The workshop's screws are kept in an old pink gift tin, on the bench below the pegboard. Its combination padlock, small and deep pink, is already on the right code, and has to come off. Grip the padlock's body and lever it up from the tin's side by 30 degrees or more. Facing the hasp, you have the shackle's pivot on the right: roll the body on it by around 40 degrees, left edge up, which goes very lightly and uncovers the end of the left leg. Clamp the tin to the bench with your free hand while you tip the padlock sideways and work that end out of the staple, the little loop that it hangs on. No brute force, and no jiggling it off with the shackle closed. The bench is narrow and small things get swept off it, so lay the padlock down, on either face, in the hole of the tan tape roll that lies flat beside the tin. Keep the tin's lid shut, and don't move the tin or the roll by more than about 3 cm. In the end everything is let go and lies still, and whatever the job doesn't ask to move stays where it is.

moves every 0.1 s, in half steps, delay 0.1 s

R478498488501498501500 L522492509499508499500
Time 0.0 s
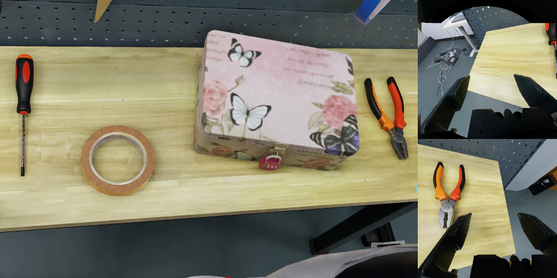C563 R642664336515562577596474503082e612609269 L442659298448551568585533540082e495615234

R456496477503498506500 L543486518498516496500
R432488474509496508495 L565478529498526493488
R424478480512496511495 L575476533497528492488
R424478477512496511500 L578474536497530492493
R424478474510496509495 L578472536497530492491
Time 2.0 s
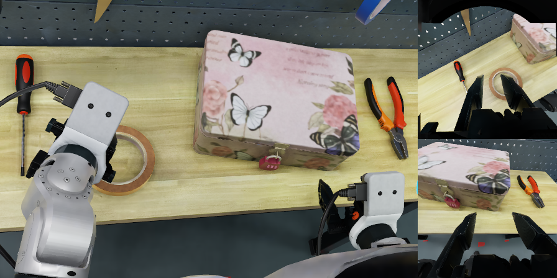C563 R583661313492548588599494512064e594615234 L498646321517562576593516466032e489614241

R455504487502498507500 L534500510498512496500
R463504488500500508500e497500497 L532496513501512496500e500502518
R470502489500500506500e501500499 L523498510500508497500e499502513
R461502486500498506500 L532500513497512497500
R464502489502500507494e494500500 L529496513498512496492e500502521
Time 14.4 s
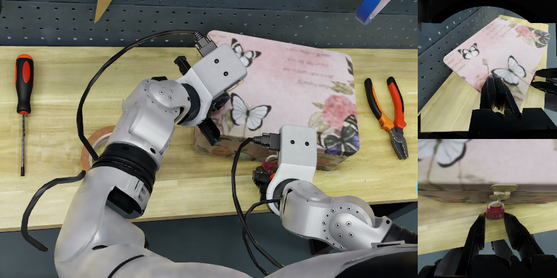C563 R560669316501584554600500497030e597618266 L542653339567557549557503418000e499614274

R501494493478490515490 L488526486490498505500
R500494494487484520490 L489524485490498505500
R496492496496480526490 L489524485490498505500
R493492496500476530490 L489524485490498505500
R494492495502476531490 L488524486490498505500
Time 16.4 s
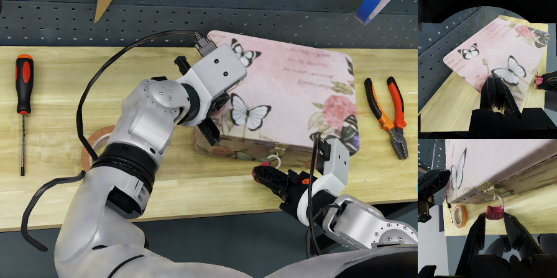C563 R555665315452562562570569485030e603617253 L542653339567556549557503418000e499614274

R503494506496528529490 L489524485490498505500
R506494505496528529490 L489524485490498505500
R506494505497528530490 L489524485490498505500
R507494507496530531490 L488524486490496505500
R506494505496524526490 L488526486490496505500
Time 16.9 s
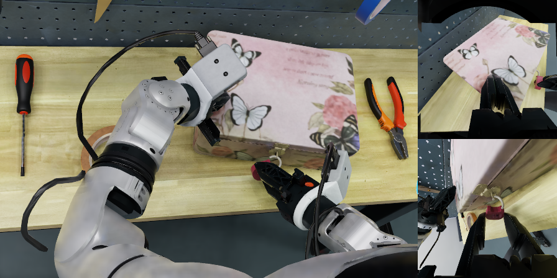C563 R555663316452553570547583469030e598618249 L542653339567556549557503418000e499614274

R506494505497520521490 L488526486490498505500
R510494504499514513490 L488526486490498505500
R514496502499508507490 L489524485490498505500
R517498499 L489524485490498505500
R515496498 L489524485490498505500
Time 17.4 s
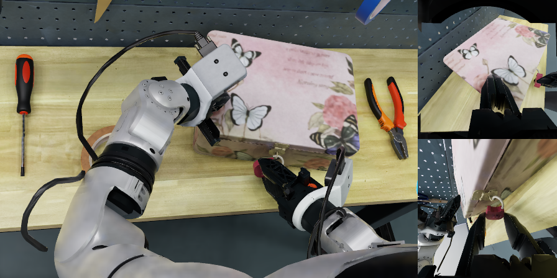C563 R556663317454551572539585465030e597618247 L542653339567556549557503418000e499614274

R515496495 L488524486490496505500
R515494495 L488524486490496505500
R514494491 L488526486490496505500
R511492485 L488526486490496505500
R505494488 L488526486490498505500
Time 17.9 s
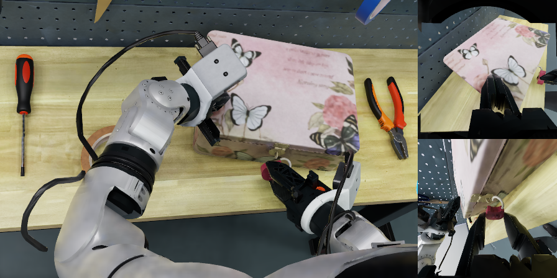C563 R558663315454551572539585464030e599618246 L542653339567556549557503418000e499614274

R504492490 L489524485490498505500
R501492487 L489524485490498505500
R501492484 L489524485490498505500
R499492483 L489524485490498505500
R501494487 L488524486490496505500
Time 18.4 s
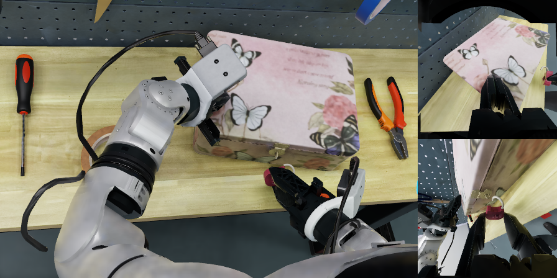C563 R559661312454551573538586464030e599617243 L542653339567556549557503418000e499614274

R500496492 L488526486490496505500
R501498496 L488526486490496505500
R503498497 L488526486490498505500
R503498497 L489524485490498505500
R501498496 L489524485490498505500
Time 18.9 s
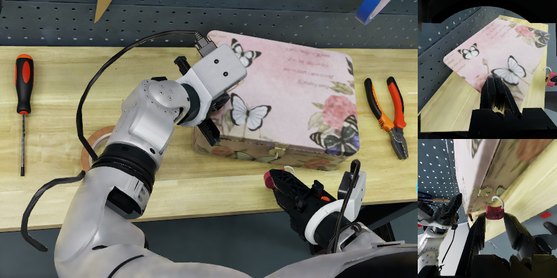C563 R559661312454550573538586465030e599616242 L542653339567556549557503418000e499614274

L488524486490498505500
L488524486490498505500
L489524485490498505500
L488524486490498505500
L488524486490498505500
L489524485490498505500
L489524485490498505500
L489524485490498505500
R500496500501492496508 L492518490490498505508
R499490501502486491500 L495510493490498505500
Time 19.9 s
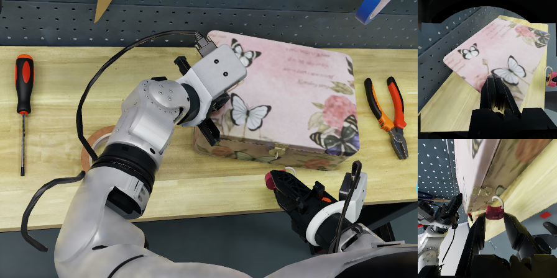C563 R559661311454550573538586465030e601616242 L542653339567556548557503418000e499614274

R494482500503474484500 L497504494490496505500
R492474503506466481500 L497496497492496503500
R490472502506460478500 L497486497494498503500
R489472501506460478500 L500476497
R490474499506464478500 L478464488499502501514
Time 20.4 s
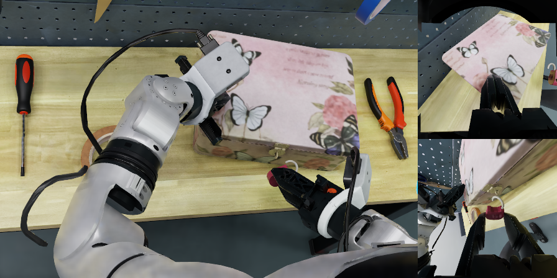C563 R558656311445555562558579481031e607614247 L541653337564562545558500418000e498613274

R492474500505466480500 L455452484500504500510
R496480502504476487500 L460448491506504497506
R494478503504474487500 L463444496506516500510
R494476503505470483500 L456450495503526506510
R496474507506462478500 L440456494502532513516
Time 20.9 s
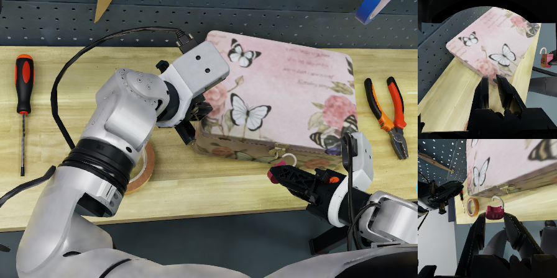C563 R557652311440561551571570499031e612611254 L530648332563568537552498415021e491610272

R496476504506462478500 L449464494501536511511
R496478504503464479500 L452470494499536513517
R495478506503464479500 L450474495501536514512
R495480509505462477500 L455476497502532513514
R496484510505462477500 L457478499503530511508
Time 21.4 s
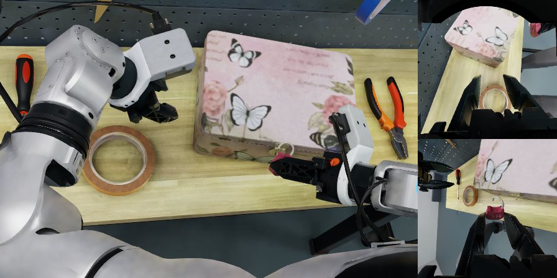C563 R555647311438570536578557526031e616607266 L518645328562576516530496405045e485602275

R501488511505464477500 L468480503505522510508
R502490513505466477500 L476480505505516507500
R502492515505466477500 L489482509509510502500
R500490518505464477500 L498480514508506500500
R502492521505464477500 L501480517510504498500
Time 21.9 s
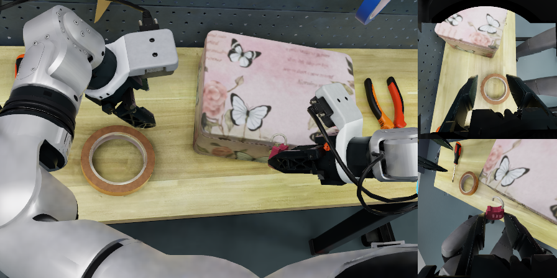C563 R554645313443580519574540554031e613602279 L513644326560580507519494402052e484599277

R505494524506466476500e474480552 L501482517510502498500
R505496524507466477500e471478550 L504482517510502498500
R503496527509466475500 L504480517510502498500e493484505
R502496531509466475500 L504484514508500497500e493484505
R499496531507466477500 L506490505
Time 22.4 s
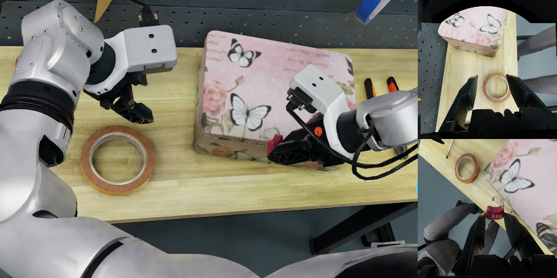C563 R553645315452587509562527574031e608597289 L512642327559580509519498402052e484598278

R502498531507466477500 L504498501
R503498532509466475500
R500498535509466475500
R499498537510466477500
R500498538510466477500
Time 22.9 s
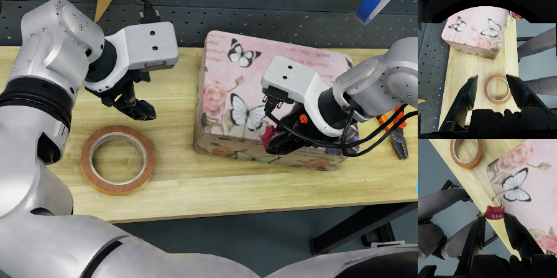C563 R553647319469595499538513591031e598589299 L513642328561579510518498402052e483597278

R499496540512466478500
R496496543512466478500
R497496545513466480500
R498496544513472482500
R499494543513478485500
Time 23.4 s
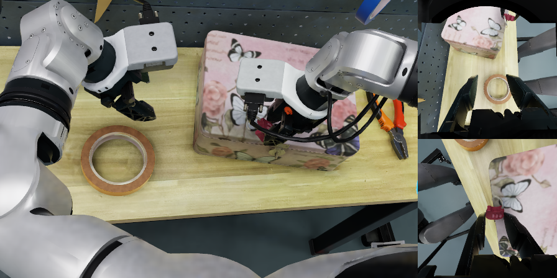C563 R553649323485599497513505599031e589584303 L513642328561579510519498402052e483596278

R498498541511486491500 Le494488503
R495502544510490495500 Le494488503
R495498541510498498500
R495496536510502501500 L506504497
R494498530509504502500
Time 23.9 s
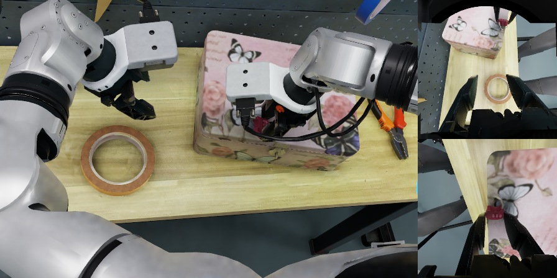C563 R553652325490599495506505600031e585584303 L513642328561579510518498402052e483595278

R493496529509504502500
R494500527507504501500
R496502526507504501500
R494504524507504501500
R495504523507504501500
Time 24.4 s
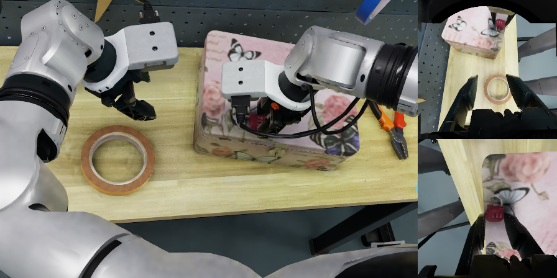C563 R552653327489599496506505600031e582585303 L513642328561579510519498402052e483595278

R493508523509504502500
R495508520509502502500
R500506518510504501500
R501506514508504500500
R501506514506504500500
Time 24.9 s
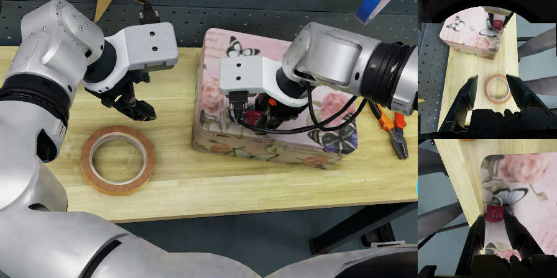C563 R551653328489599497506504600031e581586303 L513642327561579510519498402052e483595278

R499506513506504500500
R504506514507504501500
R502506513507502501500
R499506510507502501500
R502506510506504500500
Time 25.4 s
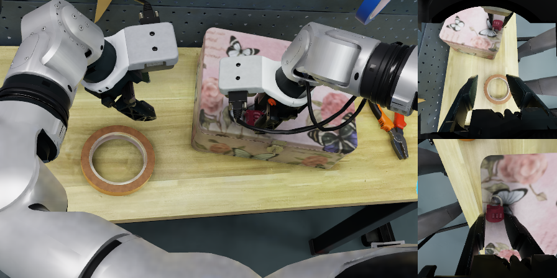C563 R551653328489599497506503600031e581586303 L513642328561579510519498402052e483595278

R499506510506504500500
R501506511506504500500
R502506513506504500500
R503506511506504500500
R502502504506504500514
R499500499506504500508
R499498501506504500516
R499496504503506503512
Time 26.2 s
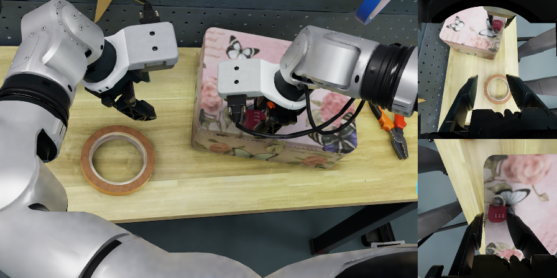C563 R551653327490599499504502600042e582585303 L513642328561579510519498402052e483595278

R499488510503506503512
R499480516503506503507
R508460518504506501507
R517442520506508503505
R538438515508512510509 L506498500500502503500
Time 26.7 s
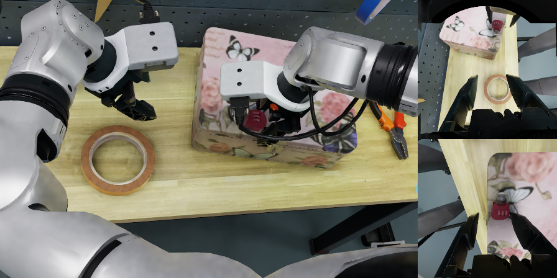C563 R555650327491600498506503600058e588583302 L513642328561579510519498402052e483595279

R549444509509514517507 L513498501
R553450507509516519500 L516500501499504504500
R553460504510516522507 L524502500497504506500
R554468506510518525507 L538502500498506509500
R556470510513520525500 L544502499498508509500
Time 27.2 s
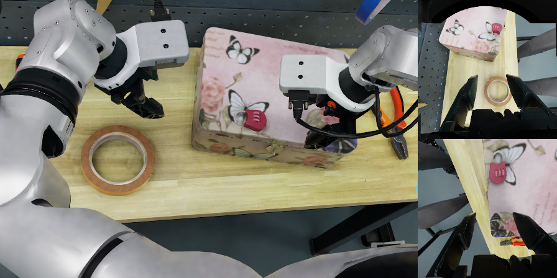C563 R572645324481598501518503598069e606578298 L518641328559581508516498401052e484595281

R553470513514518526507 L550502499496508510500
R556470516514518526507 L555502499495508512500
R559472518515520525500 L559502500496508513500
R558472520515518525505 L567504501497510516500
R560472520515520525505 L572504501495512517500
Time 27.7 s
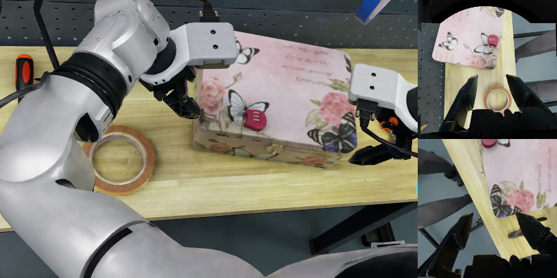C563 R586644321469595506530503595077e619576288 L530640329554584503510497401052e489595286

R539472525515514519500 L554506500496510513500
R524474530515512513500 L547510499496506513500
R514476529512508511500 L543510501496506513500
R521478527512510508500 L547508502498506511500
R517478529510510507500 L530508503499504510500
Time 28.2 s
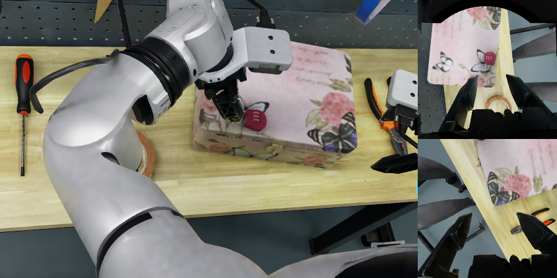C563 R592643320461592510535504594080e624574282 L543641329547588497503495400052e498594292

R511478529512508505500 L523508502498502509500
R506480529510506504500 L523506502499504507500
R506480529510506501500 L523506502499504507500
R504482528510506501500 L519506503500504506500
R504482528510506501500 L517504502500502506500
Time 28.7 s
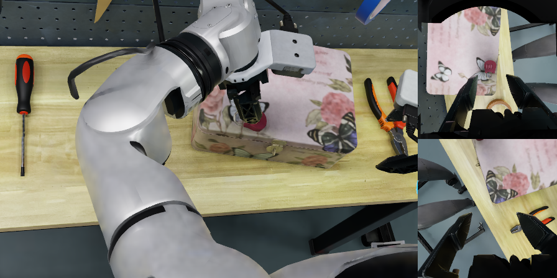C563 R593643320460591512536504593080e624574281 L548642329543590495501494400052e504594294

R503484524507506501500 L517504502500502506500
R504488517 L517502502500504506500
R502494510 L514504502500504506500
R502498504 L507502501
L504502501
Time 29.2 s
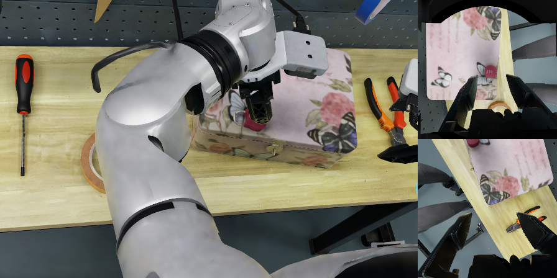C563 R594641323460590515538501592080e624574281 L551642329541591494500493400052e508593295

hold
hold
hold
hold
hold
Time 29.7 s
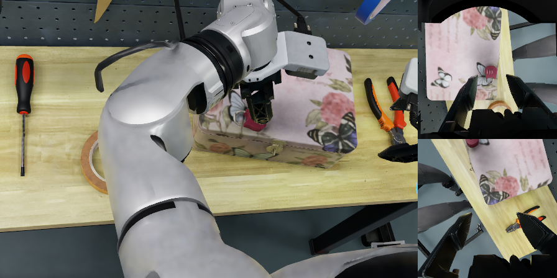C563 R594641324460590516538501592080e624574281 L551642329540591494500494400052e508593296

hold
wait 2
L501508499
L504518498500502500500
L504532498501504501494
L504546496501506501494
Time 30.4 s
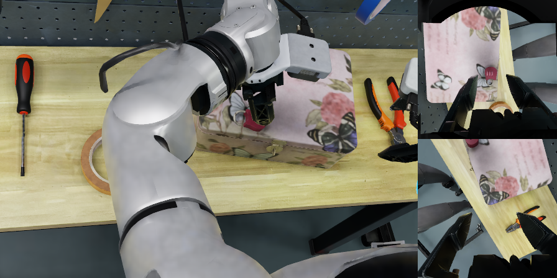C563 R594641324460590516538501592080e624574281 L552644329540591494498494400051e509594295

L501546496501506501494
L501540496501506501500
L500530497
L500524497
L500516497500502503500
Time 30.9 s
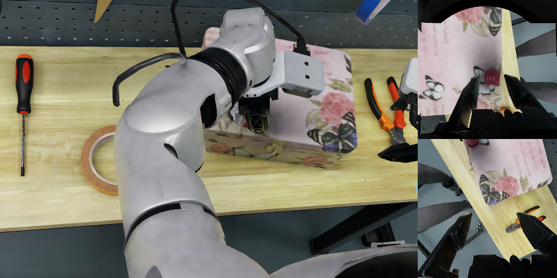C563 R594641324460590516538501592080e624574281 L552651329539592494494496400045e512596295

L500512497
L498510496
L499508499
L499506499500500500494
L497506497500498500494
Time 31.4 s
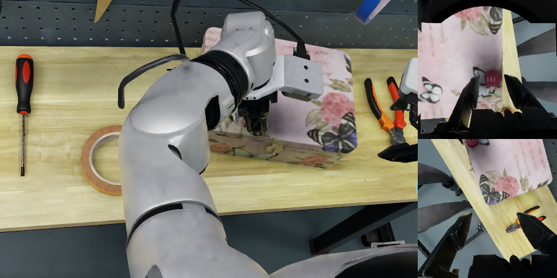C563 R594641324460590516538501592080e624574281 L553652329538592494493496400043e513597294

L498506496499498499491
L498506496497500500494
L499504499497500500463
L499502499500500500466
L500500500500500500471
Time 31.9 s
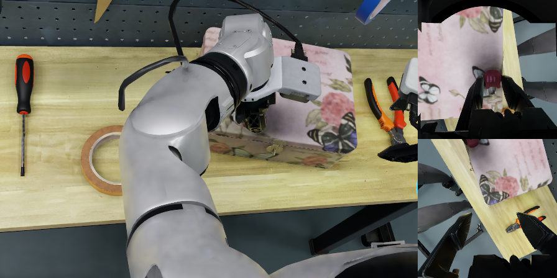C563 R594641324460590516538501592080e624574281 L552653328538592493493496400031e513597294

L501500499500500500471
L501500499500500500471
L500494500
L500488500
L497476500
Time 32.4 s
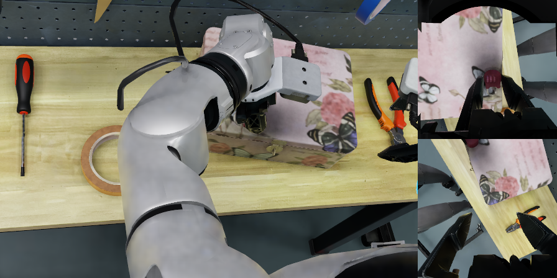C563 R594641324460590516538501592080e624574281 L552653328538592494493496400031e512597294

L494464500
L493460502
L493462499
L497474500
L501484501
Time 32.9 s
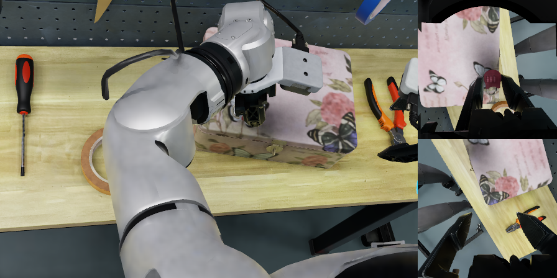C563 R594641324460590516538501592080e624574281 L550647328537593494493496400031e509595295

L506490503
L503490503
L503492503
L504492504
L502494504
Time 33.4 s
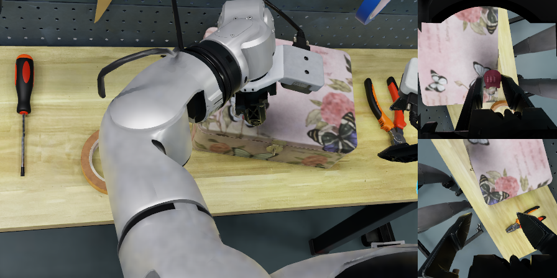C563 R594641324460590516538501592080e624574281 L550646328537593494493496400031e508595295

L500496503
hold
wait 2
L480496495501492499490
L460494491501486496490
L440490483503478494490
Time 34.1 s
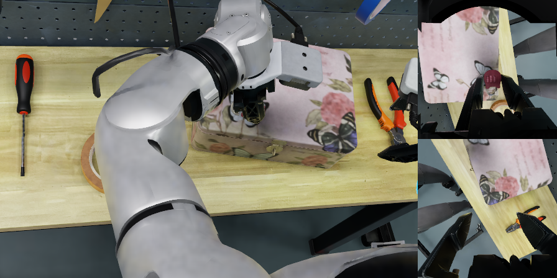C563 R594641324460590516538501592080e624574281 L546645328538592496498496400031e504595293

L435486479502476491490
L444484482502478491490
L444486482504478490490
L441490482505476488490
L438494485505476491490
